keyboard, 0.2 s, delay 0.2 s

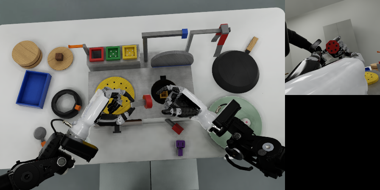R 31 689 198, -88 -46 -11, -23 20 95, 50, tips -1 116 195, 2 182 210, -15 120 159, -37 126 154, -58 132 150. L -45 658 182, 100 2 7, -5 -47 88, 14, tips 6 111 200, 7 160 212, 18 115 159, 40 119 155, 62 123 151. Camera 866, -3 95 30, 100 3 0

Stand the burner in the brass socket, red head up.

R> a14 r9 w1 j1 z6 L> x14
